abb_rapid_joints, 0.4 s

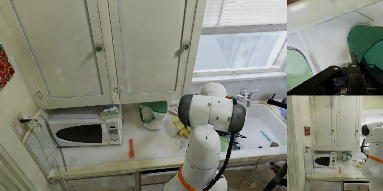R joints -24 5 -38 -140 14 143 -20, 231 -419 126, 4 4 -100, 79 61 6, 5. Camera -132 365 1077, 62 -49 -61, -62 -78 0
MoveAbsJ [-23.6,5.3,-38.0,-139.8,13.8,142.7,-20.5], vmax, fine, tool0;
g_MoveTo 5.1;

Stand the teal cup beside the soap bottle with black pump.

MoveAbsJ [-23.8,5.4,-37.9,-139.9,13.7,143.2,-20.7], vmax, fine, tool0;
g_MoveTo 0.1;
